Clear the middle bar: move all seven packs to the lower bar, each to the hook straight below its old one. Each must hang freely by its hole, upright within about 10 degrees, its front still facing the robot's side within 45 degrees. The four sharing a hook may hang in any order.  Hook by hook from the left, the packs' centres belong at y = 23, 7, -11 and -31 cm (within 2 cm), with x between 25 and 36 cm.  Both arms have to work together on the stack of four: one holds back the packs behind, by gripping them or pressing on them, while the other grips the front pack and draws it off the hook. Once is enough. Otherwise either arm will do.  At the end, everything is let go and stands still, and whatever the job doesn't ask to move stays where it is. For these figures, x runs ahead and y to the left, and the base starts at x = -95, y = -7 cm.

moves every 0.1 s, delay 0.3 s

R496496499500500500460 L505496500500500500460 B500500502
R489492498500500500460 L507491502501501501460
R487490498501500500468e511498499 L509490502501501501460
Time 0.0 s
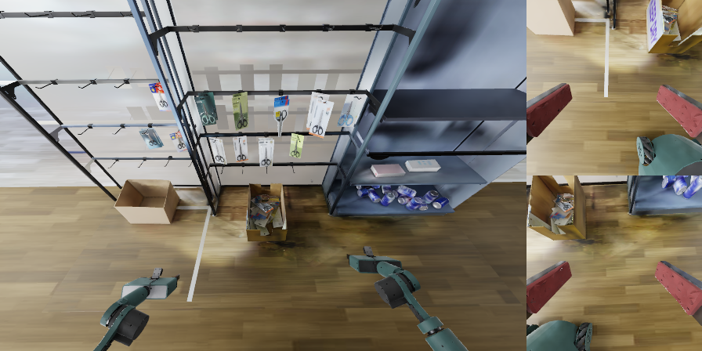C547 R603700318502586551600499497086e608628208 L396706300498586551600502501086e393626191 E500547

R486490498501499501486e517497500 L509490502500500501468
R488491498500499500494 L509490502500500500480
R488491498 L508490503501501500493
R487490498e507498501 L508490503
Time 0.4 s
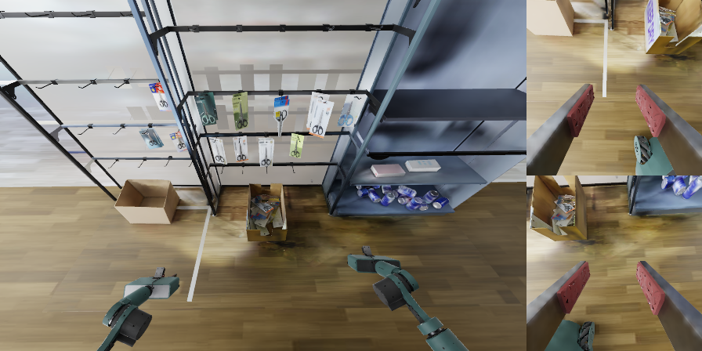C547 R601697317503586551600499496045e609627208 L400703300498586551600501501035e395626191 E500547

R486490498e509498501 L509490502
R492495499 L505494502
R496498500 L500498501
R497499500 L498499501
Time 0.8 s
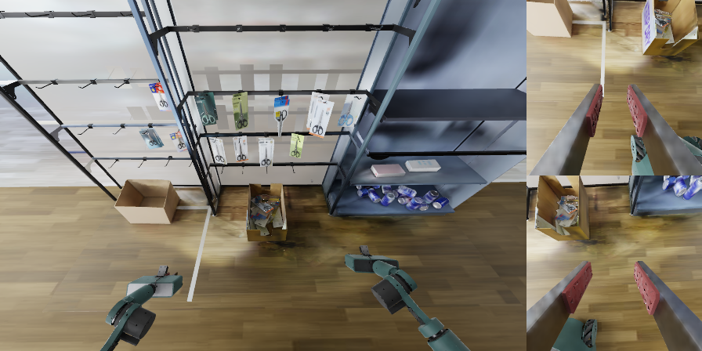C547 R596693316503586551600499496042e612627208 L404699300499586551600501501023e398626190 E500547

R497499500 L498499502
R497499500 L498499502
R497499500 L498499502
R498500500 L498499501
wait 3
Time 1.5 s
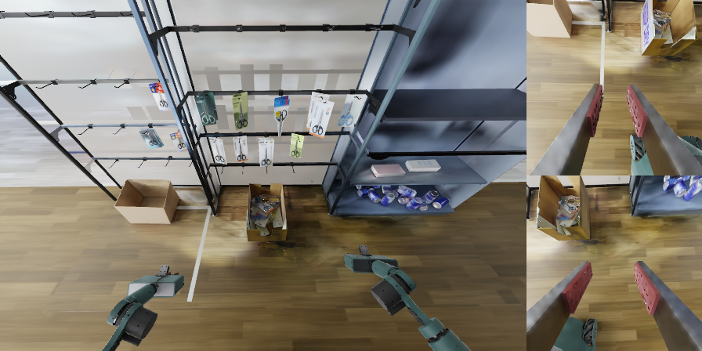C547 R595692316503586551600499496042e613626208 L405699300499586551600501501023e399626190 E500547

L510497504501502500500e502501503
L537491512503510498500e503503507
L571481521506519495500e503504513
L598469524510526493500e504506519
L614458519513530492500e504506521
L618450509514531492500e505506522
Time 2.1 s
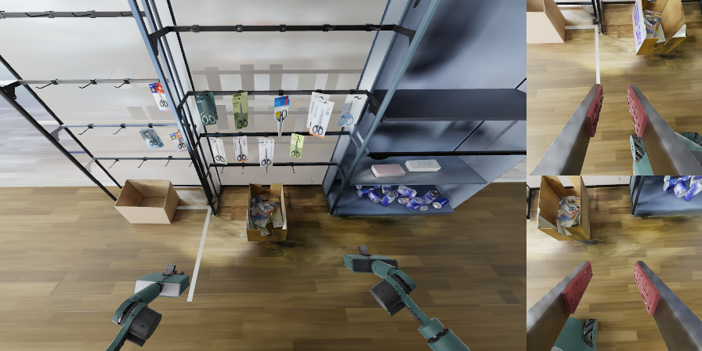C547 R595692316503586551600499496042e612626208 L416696303506584553599500490023e400627192 E500547

L612447498515531492500e506505522
L596449489514527493500e505503519
L572459484511520495500e504502514
L543475488507513497500e503501509
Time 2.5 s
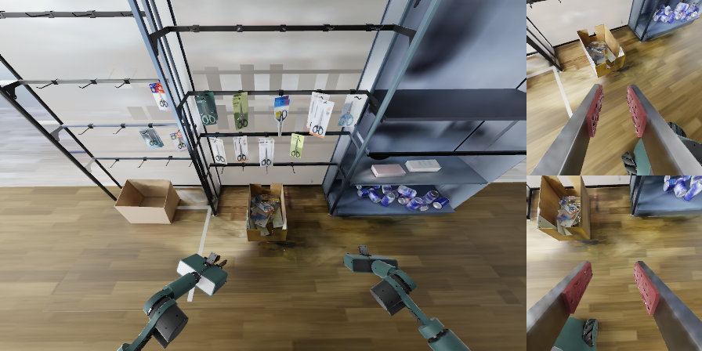C547 R595692316503586551600499496042e612626208 L464678309540571558585495447023e402629200 E500547

L516491496502505499500e501500504
L502498500
hold
hold
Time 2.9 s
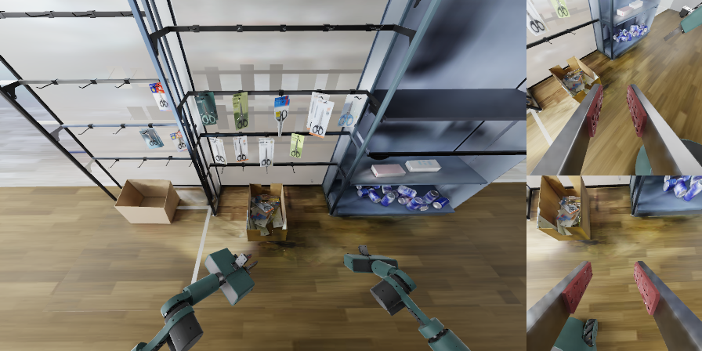C547 R595692316503586551600499496042e612626208 L489664304559560554568499427023e403630206 E500547

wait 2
R500500501501499500500e500500499
R497499503503498500500e500500497
R494498506505498500500e498500496
R491497510508497501500e497500494
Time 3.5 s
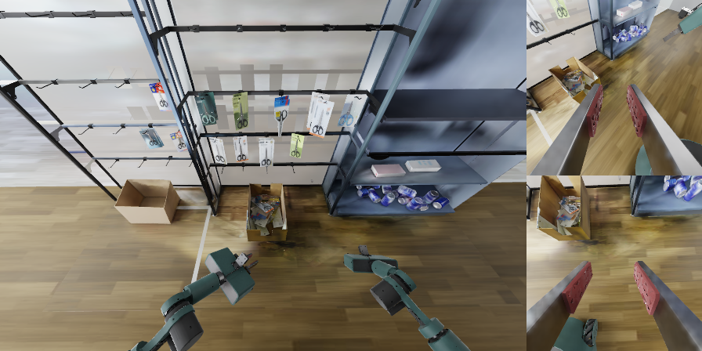C547 R595692316503586552600499496042e612626208 L490663304559560554568499427023e403630206 E500547

R487496512510495501500e496500492
R484495511512493501500e495500490
R480493510513492501500e495500488
R476491509513491501500e494499489
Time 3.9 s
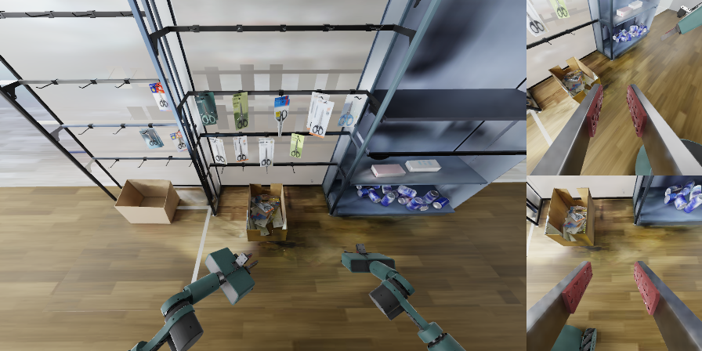C547 R592691320500580559600500501042e612626206 L490663304559560554568499427023e403630206 E500547

R471490506514489502500e493499487
R466489502515488503500e493499486
R462488497514487503500e493498486
R459487492513486503500e493498486
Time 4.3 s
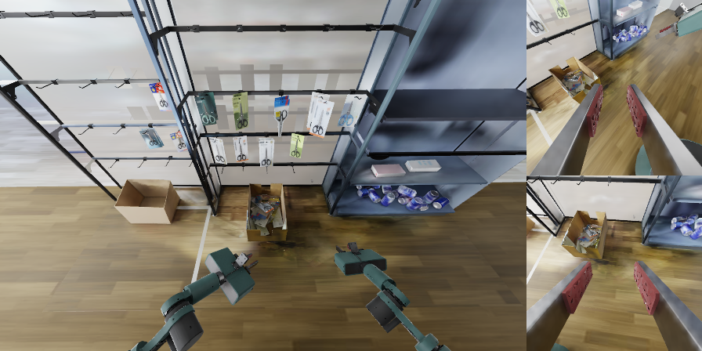C547 R582687324489567573599501514042e609626201 L490663304559560554568499427023e403630206 E500547

R458486487513485504500e494498486
R457487482512485504500e494497486
R458487478511485505500e494497487
R460488476510486505500e495497488
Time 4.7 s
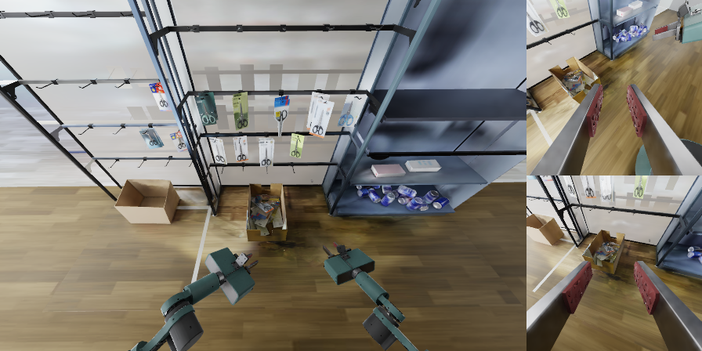C547 R565682323471550582594500534042e606626196 L490663304559560554568499427023e403630206 E500547

R464490475508487504500e494498490
R468491476506489504500e495498491
R475493479505490503500e496498493
R483494484504493503500e498499495
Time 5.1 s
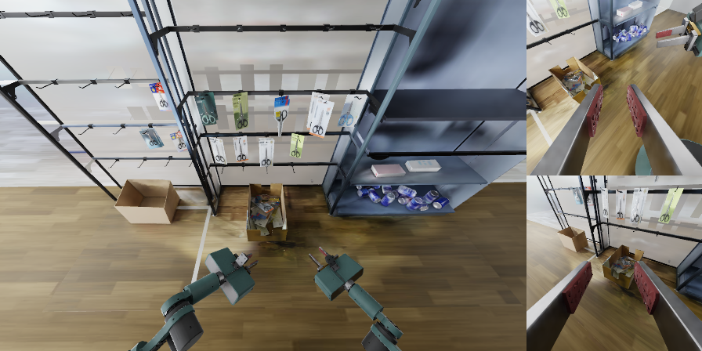C547 R548676314450534580585500553042e604625191 L490663304559560554568499427023e403630206 E500547

R490497490502496501500e499499497
R497500496e499500499
hold
hold
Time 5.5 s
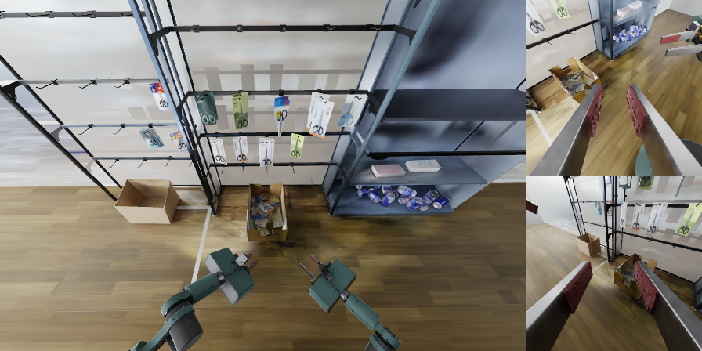C547 R538674306439527575578500563042e603624188 L490663304559560554568499427023e403630206 E500547

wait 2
B505500500
B510499500
B515499501
B518499501
B519499501
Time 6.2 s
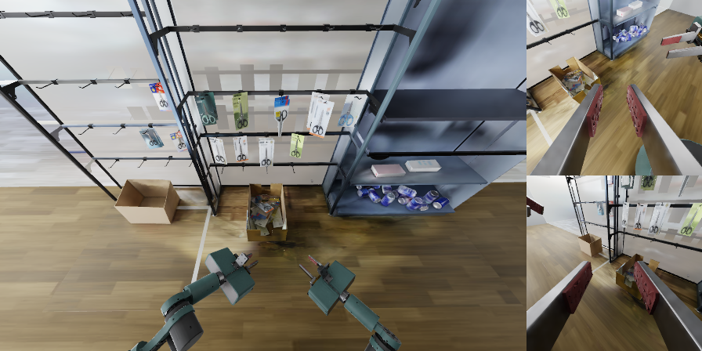C547 R537674305438527574577500564042e602624188 L490663304559560554568499427023e403630207 E500547

B519498502
B519498502
B519498501
B519498501
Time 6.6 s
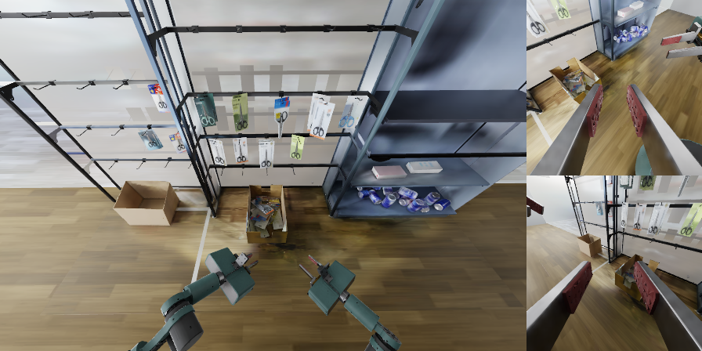C548 R539680305439527574577500564042e603631188 L491670304559560554568499426023e405637206 E500547

B519498502
B519498502
B519498502
B519498501
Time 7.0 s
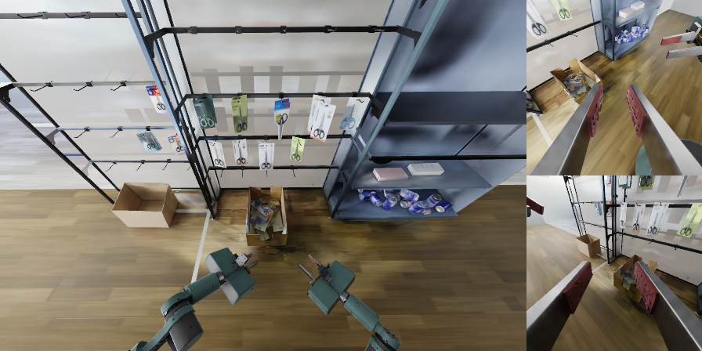C547 R538679307439526574577500564042e603630189 L491669306560560554568499426023e404636208 E500547

B519498501
B519498502
B518498502
B518498502
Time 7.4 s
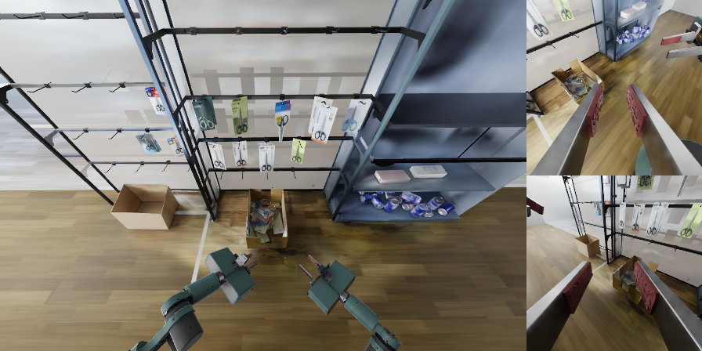C547 R541678306439526574577500564042e606628188 L493667305559560554568499426023e407635207 E500547

B518498502
B519498501
B519498501
B519498502
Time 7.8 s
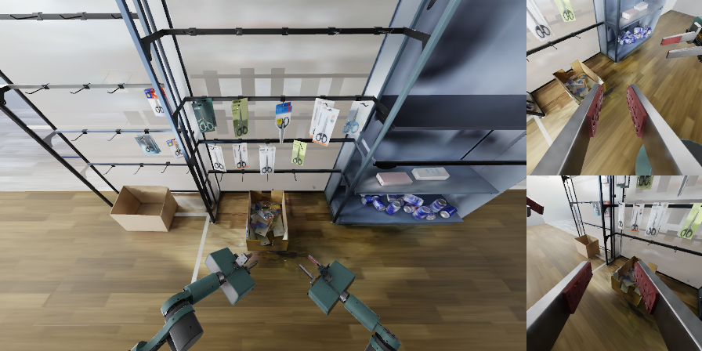C547 R540680306439526575577500563042e604630188 L492669305560560553567499426023e405637208 E500547

B519498502
B519498502
B519498502
B519498502
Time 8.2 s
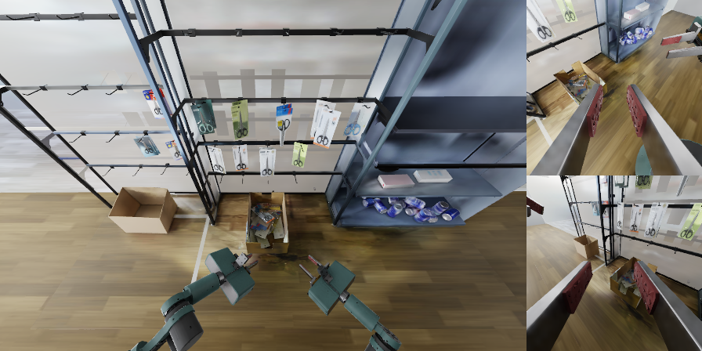C547 R539683309439526574577500564042e604634192 L491673308559560554568499427023e405640210 E500547

B519498501
B519498501
B519498501
B519498502
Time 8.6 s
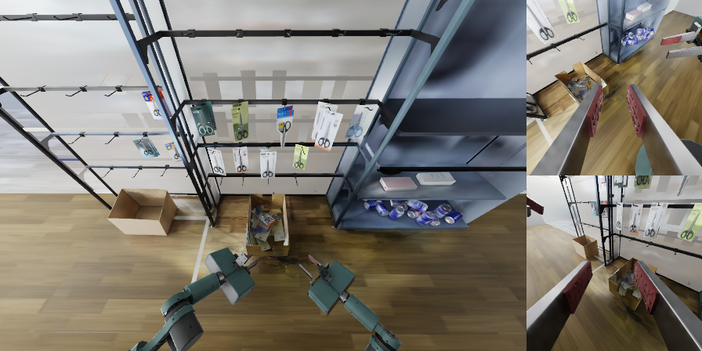C548 R539678304438527574577500564042e605628187 L491667303559560554568499427023e405634204 E500547

B519498502
B519498502
B519498502
B519498502
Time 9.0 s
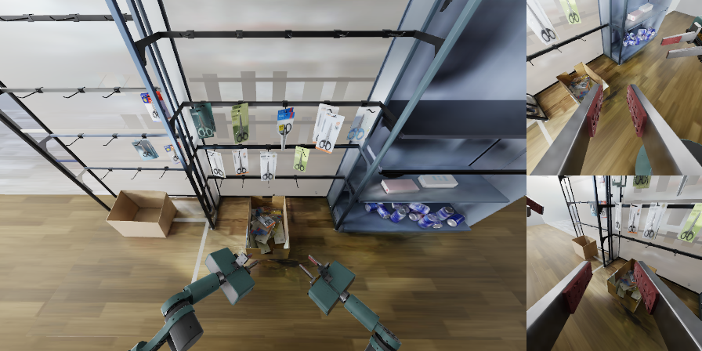C548 R539682306439527574577500564042e604632188 L492672304560560554568499426023e405639207 E500547

B518498501
B518498501
B518498502
B519498502
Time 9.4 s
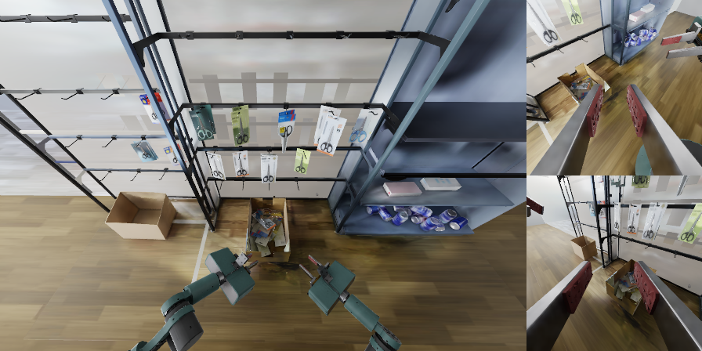C547 R540685308438527574577500564042e606635191 L493674307559560554568499427023e407642209 E500547

B519498502
B519498502
B519498502
B519498501
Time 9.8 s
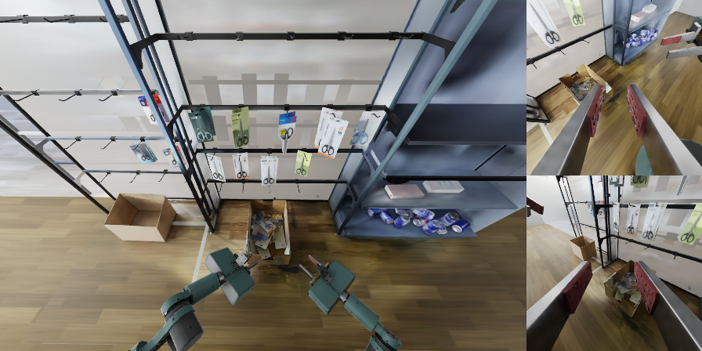C547 R540681308438527574577500564042e605632191 L492671307559560554568499427023e406638209 E500547

B519498501
B519498502
B519498502
B519498502
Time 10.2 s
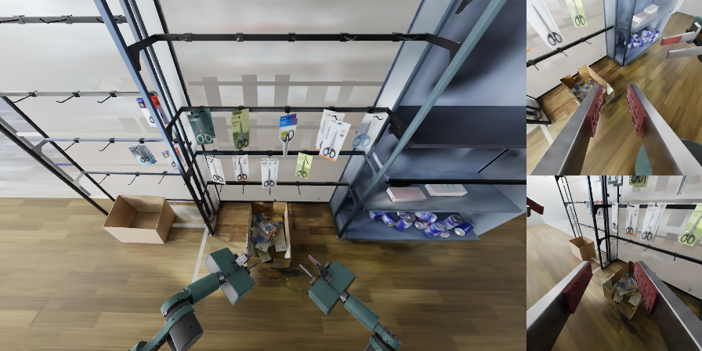C547 R536680313438527574577500564042e601631195 L489670311559560554568499427023e402637214 E500547

B519498501
B519498501
B519498502
B519498502
